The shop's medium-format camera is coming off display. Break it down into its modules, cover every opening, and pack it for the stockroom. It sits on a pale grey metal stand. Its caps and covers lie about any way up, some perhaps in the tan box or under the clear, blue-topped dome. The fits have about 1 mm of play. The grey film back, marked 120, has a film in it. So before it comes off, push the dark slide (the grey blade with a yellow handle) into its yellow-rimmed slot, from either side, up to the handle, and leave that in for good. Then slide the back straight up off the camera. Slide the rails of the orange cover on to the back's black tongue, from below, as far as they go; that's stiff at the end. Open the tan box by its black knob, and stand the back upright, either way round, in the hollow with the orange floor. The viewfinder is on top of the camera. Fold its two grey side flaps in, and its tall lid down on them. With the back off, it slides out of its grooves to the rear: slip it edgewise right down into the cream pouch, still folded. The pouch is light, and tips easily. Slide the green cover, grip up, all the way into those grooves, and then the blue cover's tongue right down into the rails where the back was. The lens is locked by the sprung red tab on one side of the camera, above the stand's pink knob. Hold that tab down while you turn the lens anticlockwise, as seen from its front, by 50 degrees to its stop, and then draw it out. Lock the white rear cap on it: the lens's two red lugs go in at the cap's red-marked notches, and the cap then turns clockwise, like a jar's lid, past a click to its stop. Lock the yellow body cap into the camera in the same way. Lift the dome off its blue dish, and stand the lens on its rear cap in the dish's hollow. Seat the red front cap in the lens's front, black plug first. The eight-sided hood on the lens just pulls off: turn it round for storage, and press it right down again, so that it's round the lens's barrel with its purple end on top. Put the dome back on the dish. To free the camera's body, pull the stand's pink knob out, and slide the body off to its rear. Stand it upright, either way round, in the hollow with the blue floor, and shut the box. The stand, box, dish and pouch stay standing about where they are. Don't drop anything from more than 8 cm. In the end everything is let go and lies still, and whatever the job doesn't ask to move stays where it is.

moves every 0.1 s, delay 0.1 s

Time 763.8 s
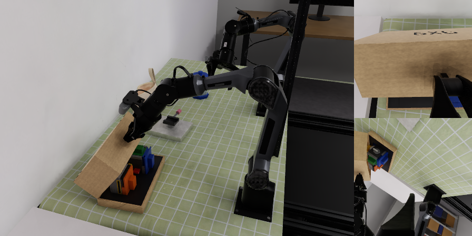C531 R548638524479573435591539514082 L467644454438577517526500597020

L531524492498500494490
L528528493498500495490
L527531493498500495490
L523528494499500496490
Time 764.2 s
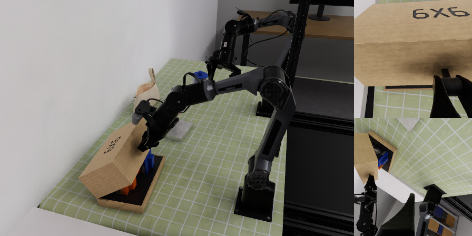C531 R548638524479573435591539514082 L478651452444582515525500597020

L520531495499500496490
L517530496499500497490
L514528496
L510524497499500499490
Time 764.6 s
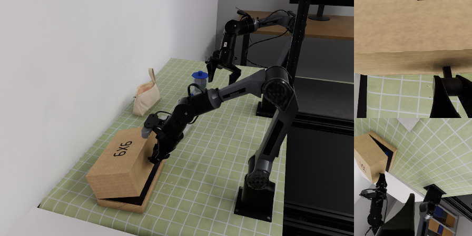C531 R548638524479573435591539514082 L486662450450586514525499597020

L508521498
L506517499
L505516498499500499490
L505515498
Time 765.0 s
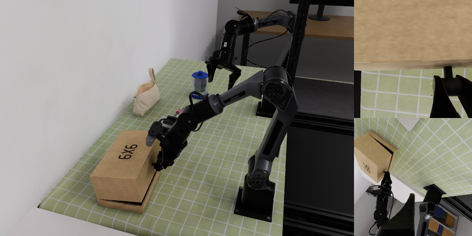C531 R548638524479573435591539514082 L488668449451586514525499597020

L504513499499500498490
L503513499
L503512499
L502510499
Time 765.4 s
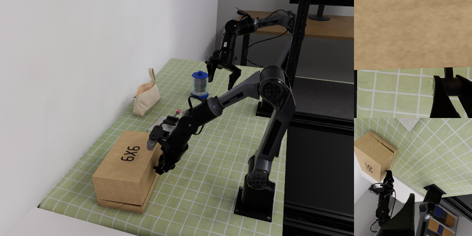C531 R548638524479573435591539514082 L489671449452587513525499597020

L502509499
L502510499
L502509499
L502507499
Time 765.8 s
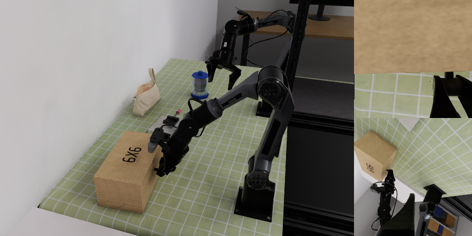C531 R548638524479573435591539514082 L490673449452587513525499597020

L502507499
L502507499
L502507500
L502507500
L502507499
L502507499
L502507499
R496501513504503503500 L501505500
R492502526508506507500 L500502500
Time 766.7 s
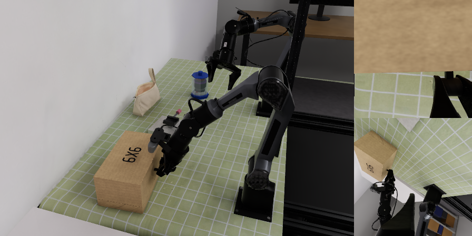C531 R548638524479573435591539514082 L490673449452587513525499597020

R490502538512508510500 L501502500500500499523
R489500544514509512500 L501503500500500499523
R491498535512507510500 L501503499499500499518
R492497536512507510500 L506492499
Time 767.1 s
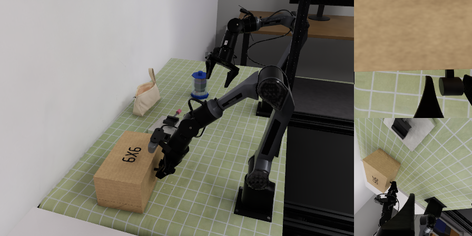C531 R546640534471577444589543512082 L490673448452587513525499597039

R492496540513508511500 L511482497
R493496535511507510500 L511481498
R494494537513507510500 L509474499500501502500
R495493540514508510500 L508468500501501504500
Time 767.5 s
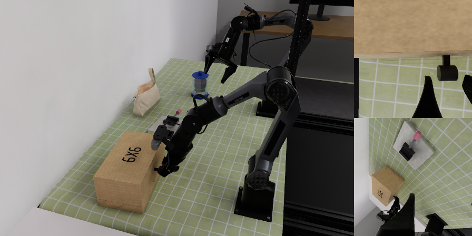C531 R543641547459581458586550512082 L493669447453588512524500597041

R496493534512507509500 L506470501501501504500
R497493534512507509500 L503466504502501506500
R498492533511507508500 L500461506503501508500
R498490535512507509500 L499455508504502510500
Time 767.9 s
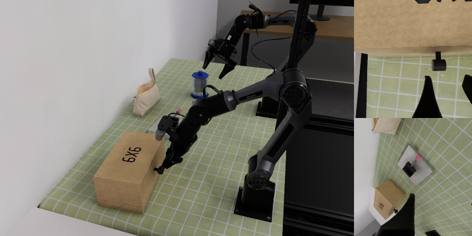C531 R542640558450582472583554513082 L495660447450585513525499597041

R498491526509505507500 L499467507503502507500
R500491526510505507500 L502467507503502507500
R501490528511505507500 L504463507503502508500
R502488533513506508500 L505455507504502510500
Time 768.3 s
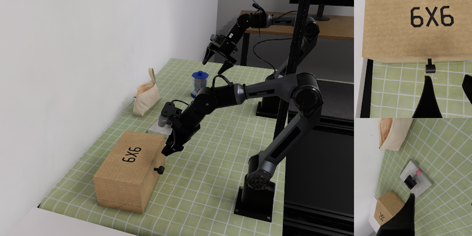C531 R542639567445582484581557514082 L496648449443581517526498597041

R500489526510505507500 L504466506503502508500
R502489526510505507500 L507466505503502508500
R503488526510505507500 L510465505503502508500
R504487527511505507500 L511463505504502508500
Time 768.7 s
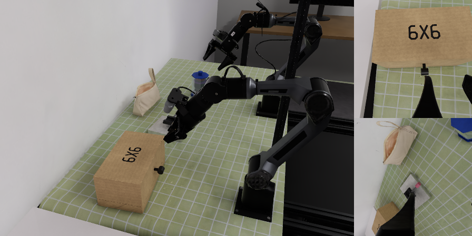C531 R543637576440580496579560515082 L498637450437575520527497596041

R503488525511505507500 L509467505504502507500
R503488523510504506500 L506479504502502505500
R503488520509504506500 L502488503501501503500
R503488518508503505500 L500494502
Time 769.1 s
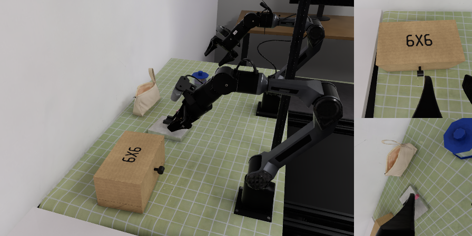C531 R544635583437578507577561517082 L500628451433570523529496596041

R503489515507503505500 L500495502
R502490513506502504500 L499495502
R502490511506502504500 L499496502
R501490511506502504500 L499496501
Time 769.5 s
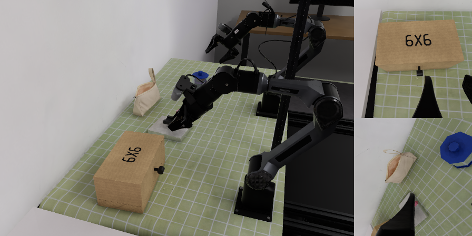C531 R545634588436576513577562518082 L501628451433570524529496596041

R501490510506502505500 L499496501
R501491510505502505500 L499496501
R501492507503502504500 L499496501
R500493504502501503500 L499496501
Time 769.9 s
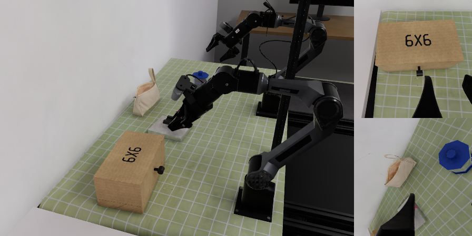C531 R546633591435574517576562520082 L501628451433570524529496596041

R499493502502500503500 L499496501
R499493502502500503500 L499496500
R499493502502500503500 L499496500
R499493502502500503500 L498497500
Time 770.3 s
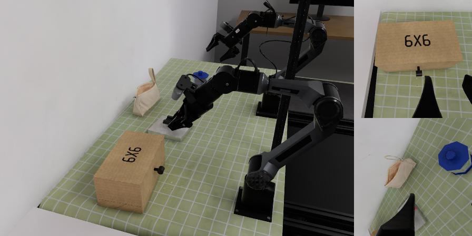C531 R546633591435574518576562520082 L501628451433570524529495595041

R499493502502500503500 L498498500
R499494502502500503500 L499498500
R499496501 L499498500
R499498501 L499498500
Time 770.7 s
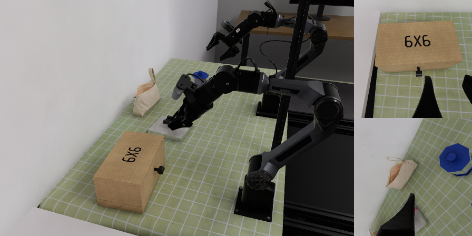C531 R546632591434573519575563520082 L501628451433570524529495595041

L499498500
L499498500
hold
hold
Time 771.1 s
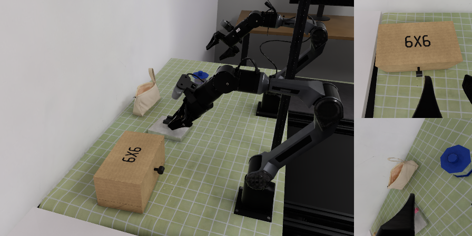C531 R545631592433572519574564521082 L501627451432570524529496595041

hold
hold
hold
hold
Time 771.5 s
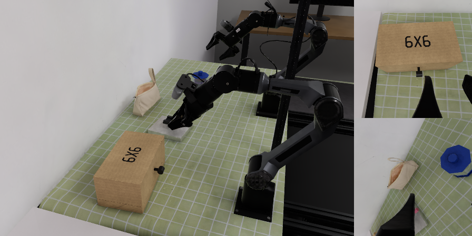C531 R545632592433572519574564521082 L501627451432570524529496596041

hold
hold
hold
hold
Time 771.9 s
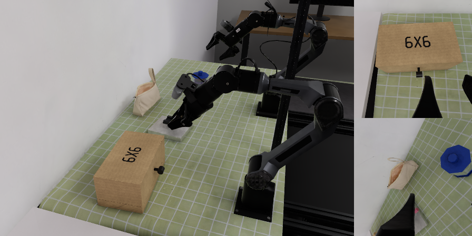C531 R545632592433572519574564521082 L501627451432569524529496595041

hold
hold
hold
hold
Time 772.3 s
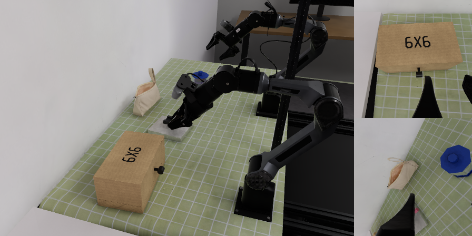C531 R545632592433572519574564521082 L501627451432569524529496595041

done
